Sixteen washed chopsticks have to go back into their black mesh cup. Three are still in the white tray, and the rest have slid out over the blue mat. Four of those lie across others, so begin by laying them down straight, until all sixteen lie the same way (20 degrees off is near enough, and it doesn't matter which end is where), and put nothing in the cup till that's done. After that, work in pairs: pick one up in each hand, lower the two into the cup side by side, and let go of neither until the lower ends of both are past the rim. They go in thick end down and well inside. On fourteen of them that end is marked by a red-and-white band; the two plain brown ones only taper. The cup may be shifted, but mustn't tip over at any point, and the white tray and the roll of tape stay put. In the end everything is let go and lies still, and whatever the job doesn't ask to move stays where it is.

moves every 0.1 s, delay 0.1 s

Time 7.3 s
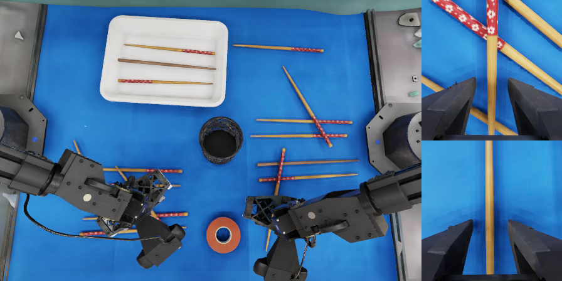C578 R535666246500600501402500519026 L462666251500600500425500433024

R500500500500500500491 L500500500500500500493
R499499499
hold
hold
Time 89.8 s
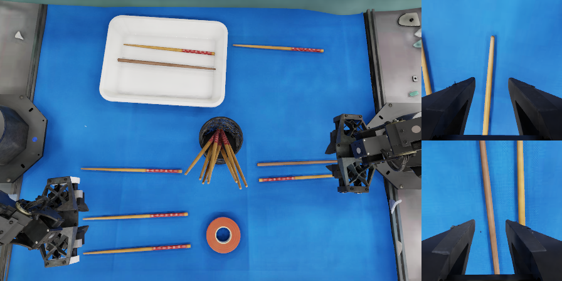C578 R565656275495600500500500400025 L434656241503600497489503599027

R500516500500496497500 L501516499502503502500
R500516500 L501516498
R503515501 L500514500
R504514502 L498513502
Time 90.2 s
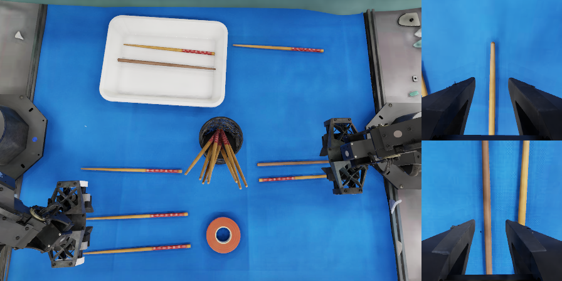C578 R564660275498600500505500400025 L434661241501600499493501600027

R504512502 L498512502
R505510502 L497510503
R505509502 L497509502
R504509501 L497509503
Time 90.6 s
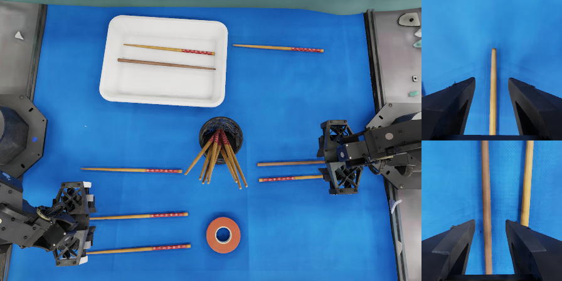C578 R564664275498600500505500400025 L435664241502600499493501600027

R505507502 L497507503
R504506502 L498505503
R504505503501499497500 L500505503
R504504502501499497500 L499504504
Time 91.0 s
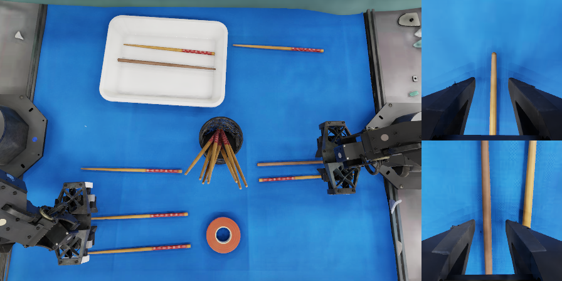C578 R564666275498600500505500400025 L435666241501600499494501600027

R504502502 L499502503
R503502502 L499501502
R503501501 L499501503
R502501501 L499501503
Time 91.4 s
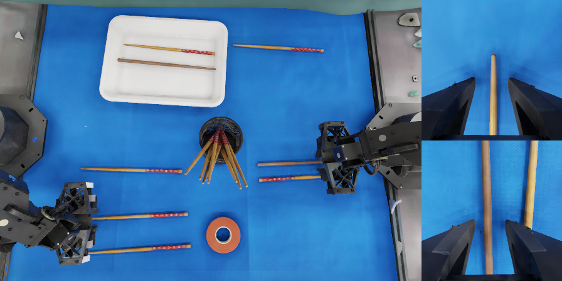C578 R564666275499600500506500400025 L435666241501600499494501600027

R502501501 L499501503
L499501503
hold
hold
